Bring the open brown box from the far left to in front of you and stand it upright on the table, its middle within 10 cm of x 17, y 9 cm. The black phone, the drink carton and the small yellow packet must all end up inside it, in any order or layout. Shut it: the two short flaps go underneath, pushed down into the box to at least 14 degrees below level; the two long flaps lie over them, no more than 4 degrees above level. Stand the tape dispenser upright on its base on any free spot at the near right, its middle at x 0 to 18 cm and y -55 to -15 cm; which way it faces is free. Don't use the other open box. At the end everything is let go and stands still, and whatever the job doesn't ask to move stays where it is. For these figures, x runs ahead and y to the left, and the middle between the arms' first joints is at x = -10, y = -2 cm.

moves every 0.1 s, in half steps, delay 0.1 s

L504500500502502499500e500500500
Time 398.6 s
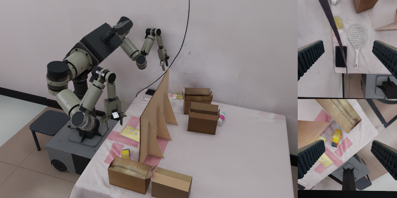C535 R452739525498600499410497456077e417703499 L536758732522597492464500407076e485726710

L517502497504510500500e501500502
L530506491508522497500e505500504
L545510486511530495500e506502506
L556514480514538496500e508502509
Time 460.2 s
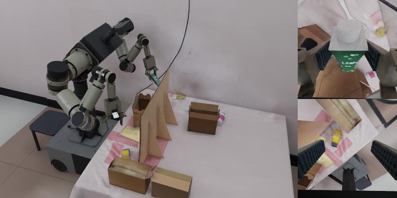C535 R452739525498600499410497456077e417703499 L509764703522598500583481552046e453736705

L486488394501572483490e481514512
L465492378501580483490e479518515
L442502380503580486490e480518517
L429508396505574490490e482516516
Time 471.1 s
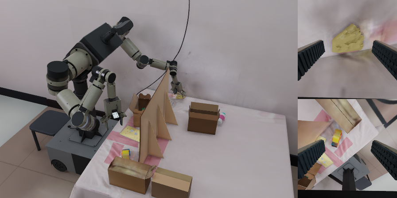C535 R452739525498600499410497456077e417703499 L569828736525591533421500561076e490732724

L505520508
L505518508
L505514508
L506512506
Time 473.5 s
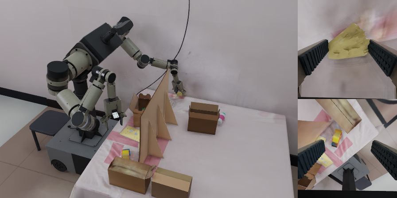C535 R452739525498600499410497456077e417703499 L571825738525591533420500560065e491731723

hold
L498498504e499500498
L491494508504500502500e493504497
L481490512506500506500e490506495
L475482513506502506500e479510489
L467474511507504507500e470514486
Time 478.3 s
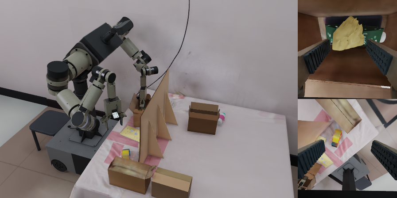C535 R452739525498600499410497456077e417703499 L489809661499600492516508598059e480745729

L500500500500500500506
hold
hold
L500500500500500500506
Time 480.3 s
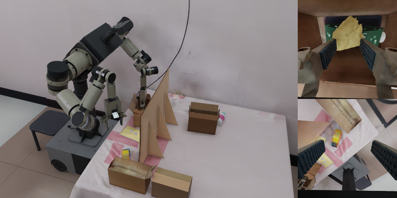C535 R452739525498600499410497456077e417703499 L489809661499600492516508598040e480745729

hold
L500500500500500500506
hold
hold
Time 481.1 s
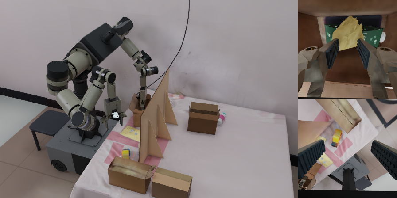C535 R452739525498600499410497456077e417703499 L489809661499600492516508598032e480745729

hold
L500488500500500500529
L500476500500500500529
L501472497500500500520
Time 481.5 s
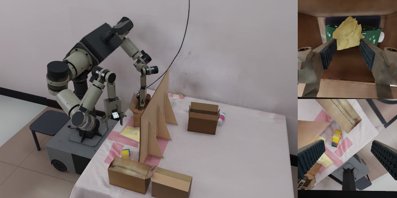C535 R452739525498600499410497456077e417703499 L489806661499600492516508598056e480744728

L501472497
L500472500
L500474500
L501474497498500501508
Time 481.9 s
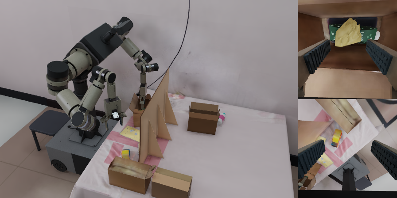C535 R452739525498600499410497456077e417703499 L489801661499600492516508598060e482743727

L501472497498500501508
L500472500500500500506
L500472500
L501472497
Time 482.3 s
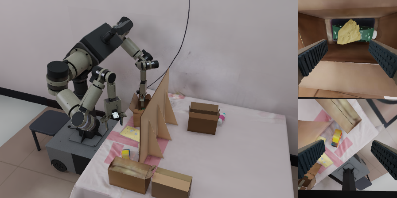C535 R452739525498600499410497456077e417703499 L489795661499600492516508598067e483741726

L501482497
L500482500499500498508
L500476500500500500508
L501472497500500500507
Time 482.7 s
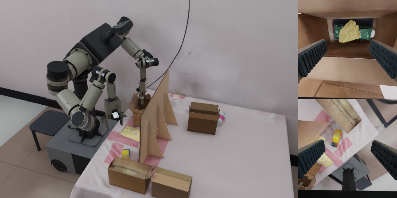C535 R452739525498600499410497456077e417703499 L489791661499600492516508598071e484740724

L502472499
L500472500
L499482498
L501494497
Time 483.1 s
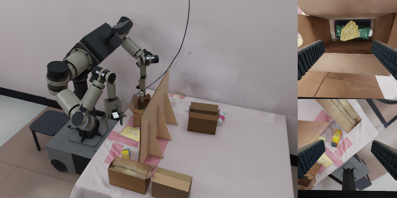C535 R452739525498600499410497456077e417703499 L489785661499600492516508598075e486738722

hold
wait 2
L501502490
L502504477
L505504474499500498500
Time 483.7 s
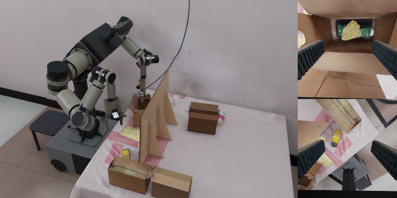C535 R452739525498600499410497456077e417703499 L489785659499600492516508598075e486737720

L505504474500500496500
L505504474
L504504472
L503502482
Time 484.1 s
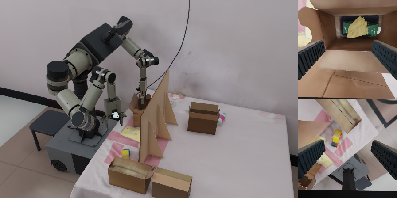C535 R452739525498600499410497456077e417703499 L490786653501600491515508598075e485735717

L502502485499500498495
L504504476500500496495
L505506474
L505504474
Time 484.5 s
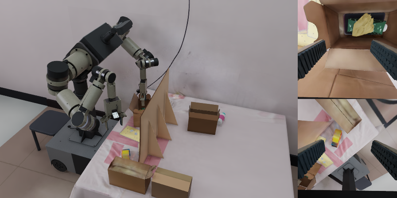C535 R452739525498600499410497456077e417703499 L491787648503600491516508598071e485733713

L505504474499500498500
L504504472
L501502483
L499502484
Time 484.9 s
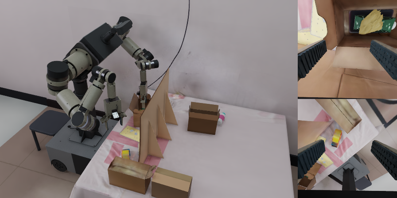C535 R452739525498600499410497456077e417703499 L492788643504599491515509598071e484731710

L497504476
L495504473
L495502477e507482484
L498512489e508492495
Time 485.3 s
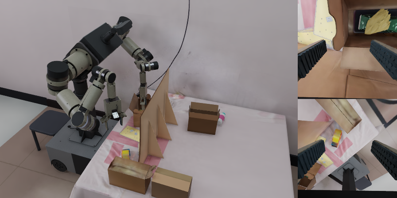C535 R452739525498600499410497456077e417703499 L491789638503599490516509598071e483729707

L503524498
L498528501
L499520503
L501514513
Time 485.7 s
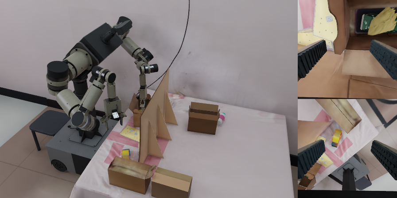C535 R452739525498600499410497456077e417703499 L491793637504599490516509598071e483730708

L503512524
L504510526
L504510526
L504512526
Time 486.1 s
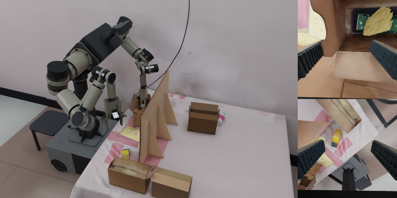C535 R452739525498600499410497456077e417703499 L492795642504599490515509598071e484733712

L504512526
L502510527e514510527
L502508522e514508522
L507514519
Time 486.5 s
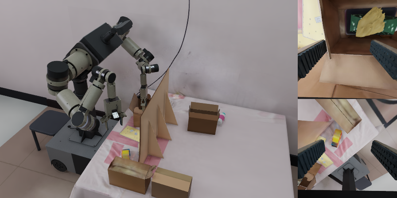C535 R452739525498600499410497456077e417703499 L492797647504599490516509598071e485735716

L504520518
L503522520
L500522519
L500514512
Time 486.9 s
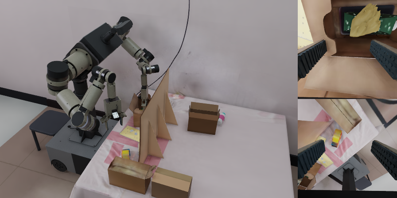C535 R452739525498600499410497456077e417703499 L493802651504599490515509598071e486738720

L501518509
L501524509
L501526509
L501506513
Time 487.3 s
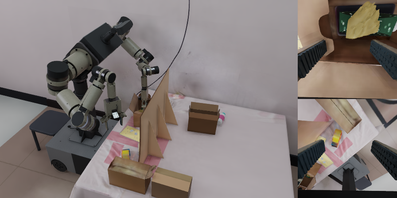C535 R452739525498600499410497456077e417703499 L493805653504599490516509598071e485739723

L503488520
L503482520
L503482520
L503482520
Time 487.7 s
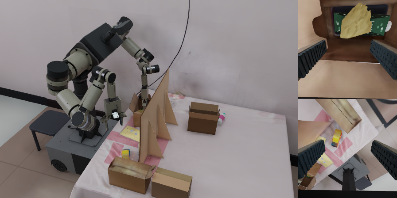C535 R452739525498600499410497456077e417703499 L494803656504599491516509598071e486740726

L504482521
L503486517
L502486515
L503482517
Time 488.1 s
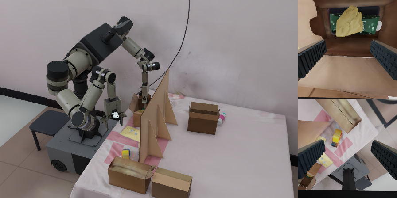C535 R452739525498600499410497456077e417703499 L494799661504599491516509598071e488740729

L504480518
L503482520
L503482520
L505480520
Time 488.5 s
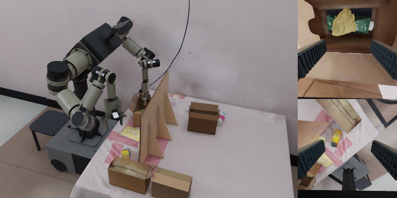C535 R452739525498600499410497456077e417703499 L495795665504599491516509598071e489740731

L505484516
L502486515
L502484518
L504482518
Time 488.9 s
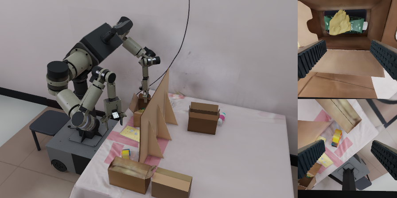C535 R452739525498600499410497456077e417703499 L495791669504600491516509598071e491740733

L505480520
L504480521
L503480520
L504486514
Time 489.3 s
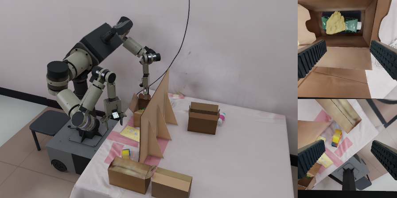C535 R452739525498600499410497456077e417703499 L496787673504600491516509598071e492740736

L504496518
L503502524
L505504527
L503504524
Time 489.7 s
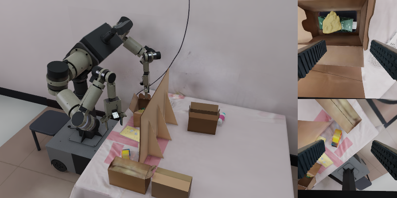C535 R452739525498600499410497456077e417703499 L497787678504599491516509598071e493740739

L501514513
L500526504
L498530501
L498520501
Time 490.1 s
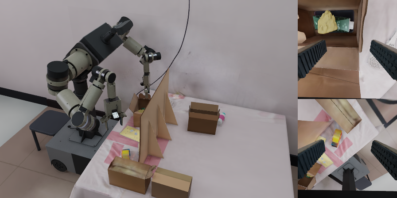C535 R452739525498600499410497456077e417703499 L497791679504599490516509598071e492742742

L499512491
L497512480
L494512475
L496512474
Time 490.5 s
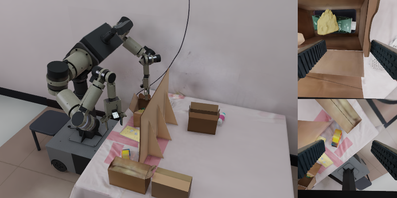C535 R452739525498600499410497456077e417703499 L497793677504599491515509598071e491742741

L497512476
L495512477
L498508485
L497512488
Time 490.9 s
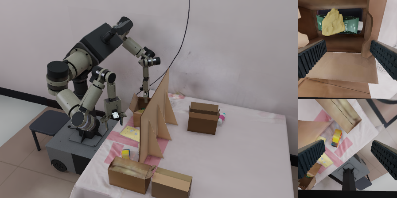C535 R452739525498600499410497456077e417703499 L496796671504599491515509598071e489742737

L498518485
L497522483
L497522483
L496514490
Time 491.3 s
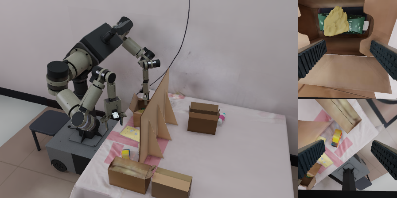C535 R452739525498600499410497456077e417703499 L496800668504599490515509598071e488742735

L497516492
L497524492
L497520495
L497498495
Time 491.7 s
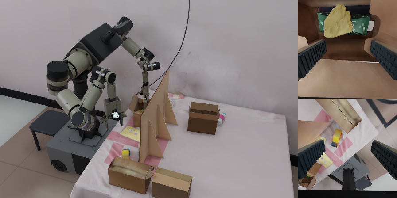C535 R452739525498600499410497456077e417703499 L495804666504599490515509598073e487743734

L497480492
L498474489
L498474489
L496474490
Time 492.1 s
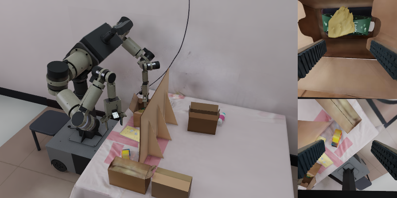C535 R452739525498600499410497456077e417703499 L495799665504600491516509598071e488741732

L496474490
L499480491
L499480491
L497476492
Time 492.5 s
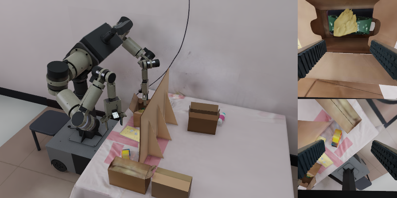C535 R452739525498600499410497456077e417703499 L494795663504600491516509598071e489740729

L496474490
L498474489
L498474489
L496474490
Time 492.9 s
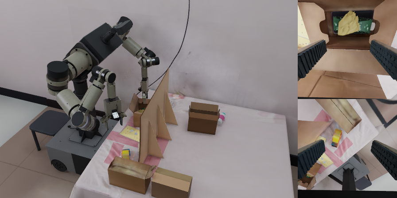C535 R452739525498600499410497456077e417703499 L494790661504600491516509598071e490738726

L497480492
L500490496
hold
hold
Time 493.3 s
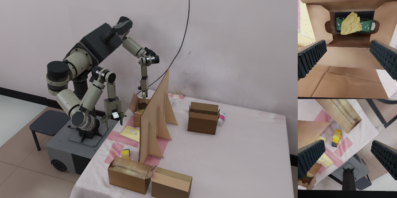C535 R452739525498600499410497456077e417703499 L493786660504599491516509598071e491736724

hold
L510498494
L520496487
L523496484
L523496484501498497500
